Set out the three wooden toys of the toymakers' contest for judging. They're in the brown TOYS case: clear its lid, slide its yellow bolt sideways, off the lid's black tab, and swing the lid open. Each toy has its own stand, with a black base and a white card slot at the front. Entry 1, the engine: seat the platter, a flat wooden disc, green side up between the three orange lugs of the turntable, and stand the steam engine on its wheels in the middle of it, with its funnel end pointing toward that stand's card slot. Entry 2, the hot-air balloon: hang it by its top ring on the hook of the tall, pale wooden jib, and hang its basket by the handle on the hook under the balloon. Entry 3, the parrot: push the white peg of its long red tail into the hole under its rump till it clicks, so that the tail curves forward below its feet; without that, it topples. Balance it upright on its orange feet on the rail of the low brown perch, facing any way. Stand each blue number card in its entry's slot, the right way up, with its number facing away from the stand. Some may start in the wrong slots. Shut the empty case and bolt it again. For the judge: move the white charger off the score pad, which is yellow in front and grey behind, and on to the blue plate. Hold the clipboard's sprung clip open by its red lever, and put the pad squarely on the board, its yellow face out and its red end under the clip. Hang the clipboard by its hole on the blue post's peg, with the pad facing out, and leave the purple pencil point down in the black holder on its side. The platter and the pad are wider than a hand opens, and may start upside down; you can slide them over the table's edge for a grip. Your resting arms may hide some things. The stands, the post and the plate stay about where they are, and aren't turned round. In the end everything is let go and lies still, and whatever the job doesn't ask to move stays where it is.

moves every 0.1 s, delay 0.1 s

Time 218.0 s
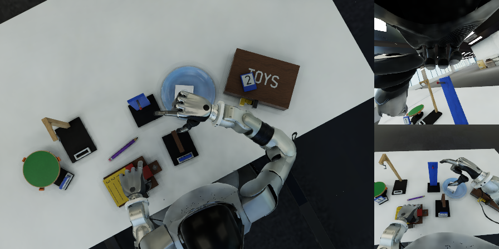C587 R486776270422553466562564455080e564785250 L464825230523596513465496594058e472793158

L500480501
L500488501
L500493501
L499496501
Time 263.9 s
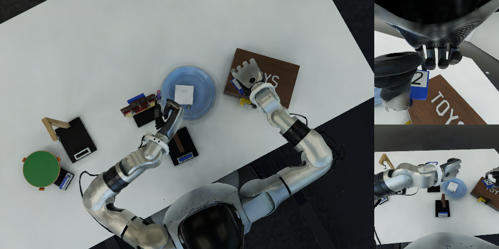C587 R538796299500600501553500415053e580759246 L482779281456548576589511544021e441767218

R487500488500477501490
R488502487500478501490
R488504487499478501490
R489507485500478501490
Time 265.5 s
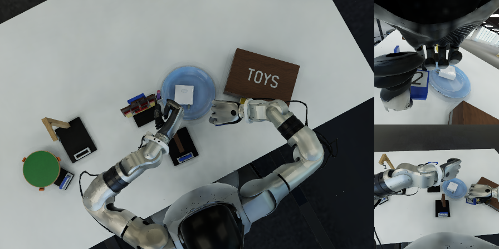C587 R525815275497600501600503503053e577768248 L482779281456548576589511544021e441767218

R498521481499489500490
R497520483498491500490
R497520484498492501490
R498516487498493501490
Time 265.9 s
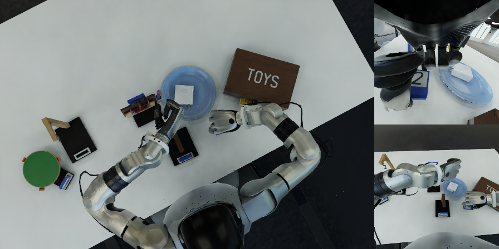C587 R525822269498600501599502517053e576771248 L482779281456548576589511544021e441767218

R499512491498496500490
R499510493498498500490
R499510494
R498510495498499501490
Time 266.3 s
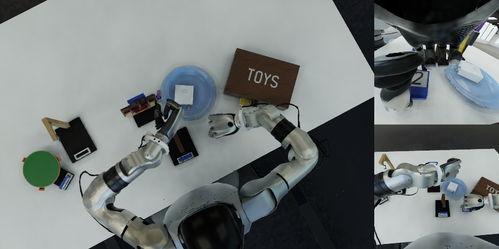C587 R525826267498600501598501522053e575773248 L482779281456548576589511544021e441767218

R498510494
R499509494
R499508495
R499508495
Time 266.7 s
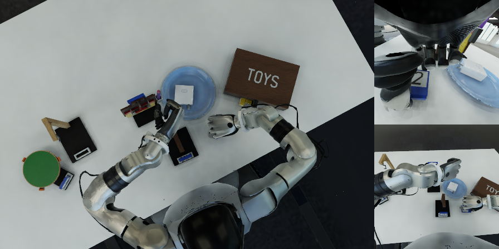C587 R525829267498600501597501522053e575775248 L482779281456548576589511544021e441767218

R498505495
R498503495
R498502495
R498502495
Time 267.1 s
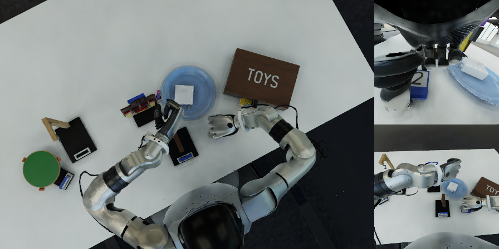C587 R525830267498600501597501522053e575775248 L482779281456548576589511544021e441767218

R498502495
R499501496
R499500497
R499500497
R499500497
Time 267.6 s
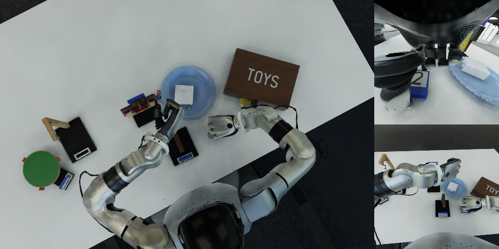C587 R525830266498600500597502522053e574776248 L482779281456548576589511544021e441767218

R499500498
R499500498
R499501498
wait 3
R499500499500499500514
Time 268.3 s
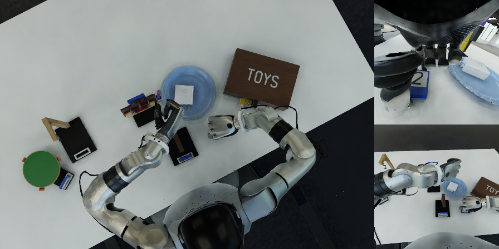C587 R525830266498600500598502522053e575776248 L482779281456548576589511544021e441767218

R499500499500499500510
R499500499500499501507
hold
hold
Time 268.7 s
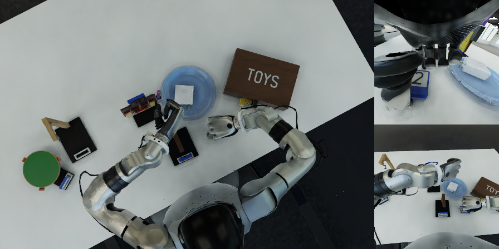C587 R525830266498600499597503522059e574776248 L482779281456548576589511544021e441767218

hold
hold
R501501501500500499509
R501501501500500499509
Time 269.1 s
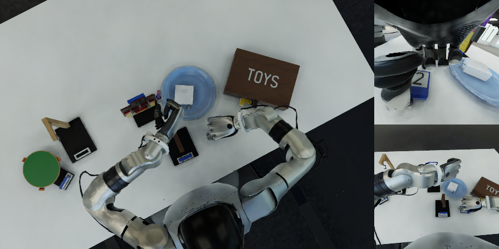C587 R524830266497600499597503523061e574776248 L482779281456548576589511544021e441767218

R501501501500500499505
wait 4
R500500501
R500496501
R499492500
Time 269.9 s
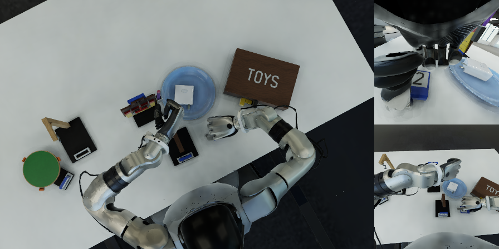C587 R524830266497600498597503523065e575775248 L482779281456548576589511544021e441767218

R498480500501501501500
R498470503502502502500
R500467504502505506500
R500470503502508509500
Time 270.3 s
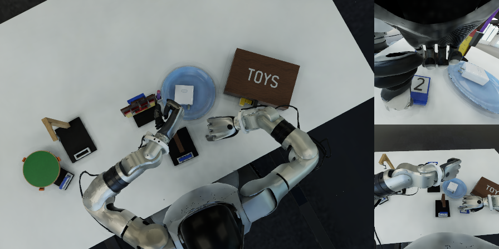C587 R524824265496600498597504522065e577772246 L482779281456548576589511544021e441767218

R503477505503512513506
R503481507504515516506
R504485508503517517505
R503486509503518516500
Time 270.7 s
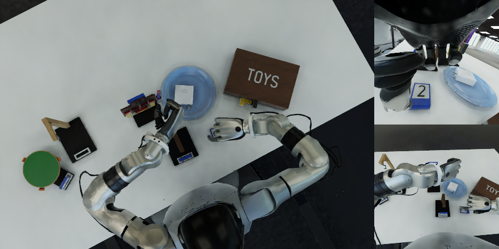C587 R527820263483599498598517508069e581768242 L482779281456548576589511544021e441767218

R503487510502519515500
R504489509502520513500
R505490509500520512500
R505491508500520511500
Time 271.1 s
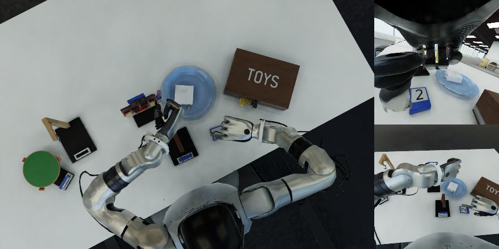C587 R529818264467594502593533485070e585765236 L482779281456548576589511544021e441767218

R505492508498520510505
R505493507497520509505
R506494507496520509500
R506495506496520508500e504502486
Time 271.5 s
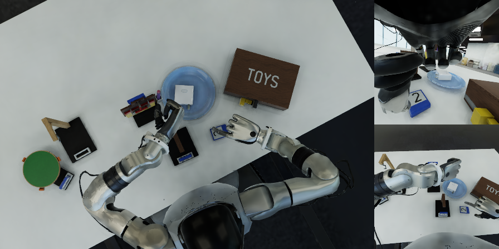C587 R531817264457590506582542462073e587764232 L482779281456548576589511544021e441767218

R506496505495521507500e504504485
R505497505494520507500
R505497506493520506505
R505499504492520506505
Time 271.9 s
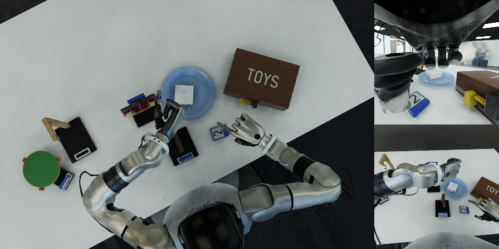C587 R533816265450586511566545439074e588766226 L482779281456548576589511544021e441767218

R505500503491519505505
R505500502491519505500
R506501502490519505500
R506502501489519505500
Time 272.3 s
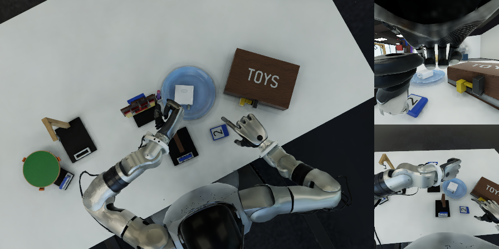C587 R535817266447583514542541419077e588768222 L482779281456548576589511544021e441767218

R506502501489519504500
R505503500488519504500
R505503500488518504505
R505504500488518504505
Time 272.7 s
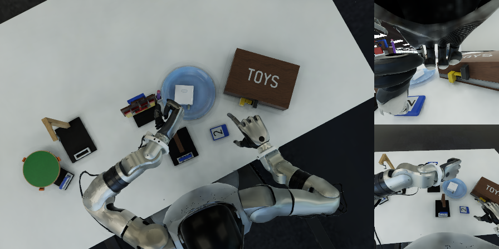C587 R537818266445582515522532408078e588770218 L482779281456548576589511544021e441767218

R506504499488518503500
R506504499487518503500
R506504499487517503500
R506505499486517503500
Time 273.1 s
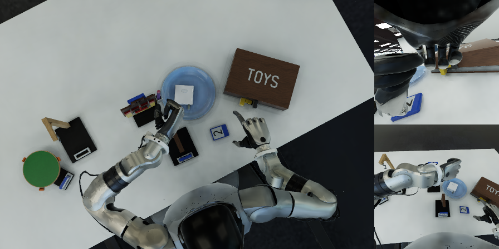C587 R539820266444581515496516401080e587774215 L482779281456548576589511544021e441767218

R506506499487517503500
R506506499486518503500
R506507498487517503500
R506507498487515503500
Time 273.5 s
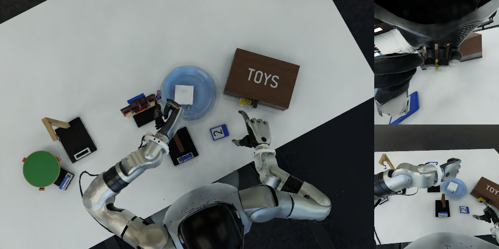C587 R540822266443580515477502403080e585779213 L482779281456548576589511544021e441767218

R505505498491510501500
R504503498494507501500
R503502498496505500500
R501501499497503500500
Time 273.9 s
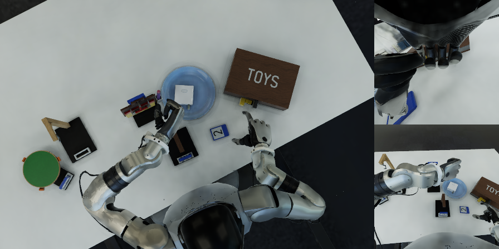C587 R542824266442580515464491407080e583783213 L482779281456548576589511544021e441767218

hold
hold
hold
hold
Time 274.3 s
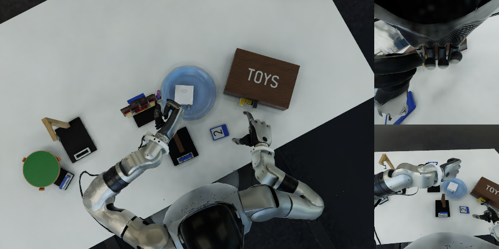C587 R542824266442581514462489408080e582784213 L482779281456548576589511544021e441767218

hold
hold
hold
hold
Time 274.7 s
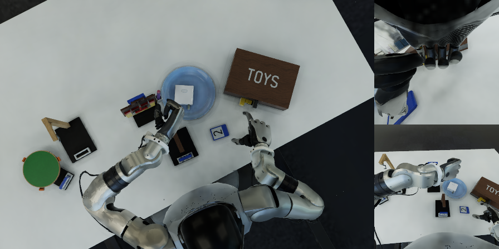C587 R541824266442580514462489408080e582784213 L482779281456548576589511544021e441767218

R501501503
R502503506
R503507511
R504510514
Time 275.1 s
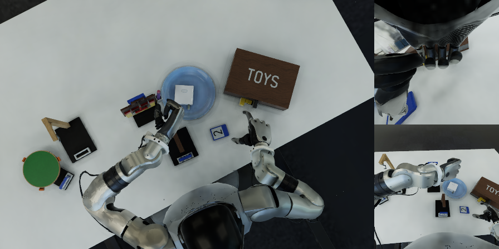C587 R542824267442580514463489408080e582784214 L482779281456548576589511544021e441767218

R501510514
R498509511
R493507507
R492506505
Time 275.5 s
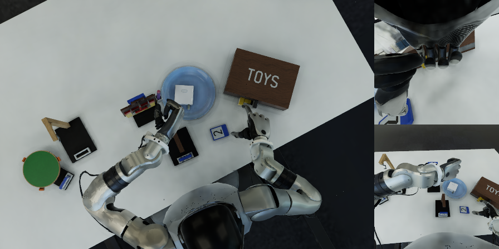C587 R540826271442580514464490407080e581786217 L482779281456548576589511544021e441767218

R496505503
R498505502
R498504503
R493502503
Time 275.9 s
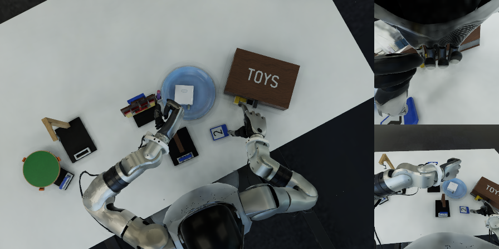C587 R538827272442580513463489408080e579788220 L482779281456548576589511544021e441767218

R495501502
R496501502
R496501502
R496500502
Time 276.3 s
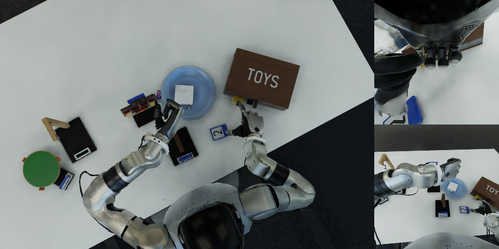C587 R537827273443581513463489408080e578789221 L482779281456548576589511544021e441767218

R497500502
R498500502
R498500502
R498500502
R498500502
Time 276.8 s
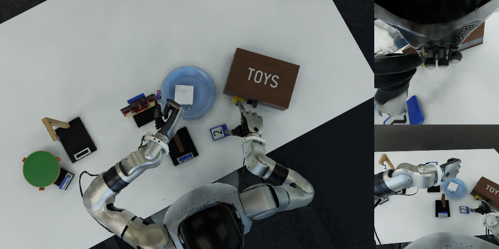C587 R536828273443581513462489408080e577790221 L482779281456548576589511544021e441767218

hold
hold
hold
hold
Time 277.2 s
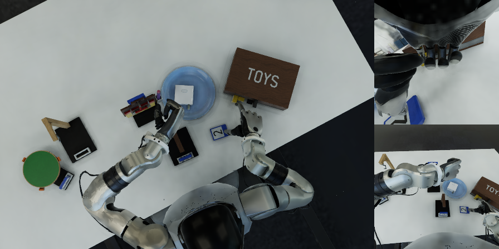C587 R536828273443581513463488408080e577790221 L482779281456548576589511544021e441767218

R502499499
R505499496
R512498488
R519496481
R521491477500501503500
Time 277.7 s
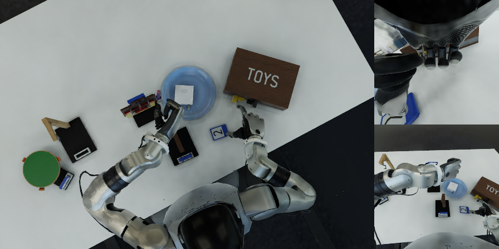C587 R540829269443581512462487408080e580787216 L482779281456548576589511544021e441767218

R521487476500502507500
R518483479497504512500
R515481481494506516500
R512480486493507519500
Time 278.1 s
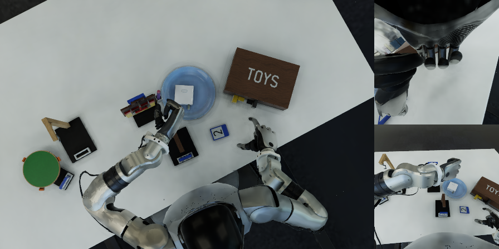C587 R547826261437577512459481411080e583779205 L482779281456548576589511544021e441767218

R512481487492509520500
R512483490491509520500
R514485491490510519500
R513487492490510519500
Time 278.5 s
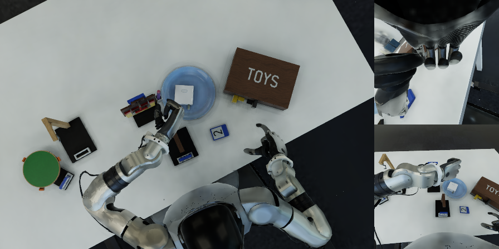C587 R551820256423562512457463417080e583772196 L482779281456548576589511544021e441767218

R513488493489510519500
R512489495489510519500
R512489496488510519500
R512490497488511519500
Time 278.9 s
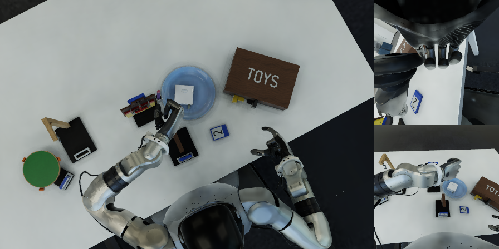C587 R555816255412545514460445427080e583770193 L482779281456548576589511544021e441767218

R512492498488511519500
R511493500488512519500
R510493502488512519500
R508493504487511520500
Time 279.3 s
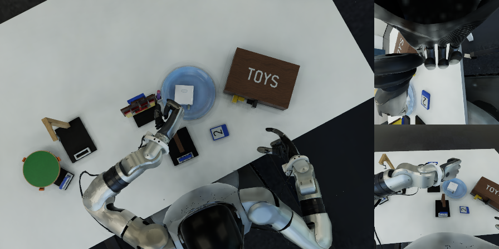C587 R558813255406525522467427440080e583770194 L482779281456548576589511544021e441767218

R508494506487511520500
R507495508487511520500
R507495509487511519500
R505496512487511519500
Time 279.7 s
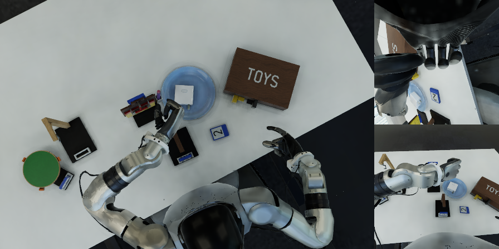C587 R559811258405509529477415452080e584772197 L482779281456548576589511544021e441767218

R505496513488511520500
R503497516488511520500
R502499517487511520500
R499503520487510518500
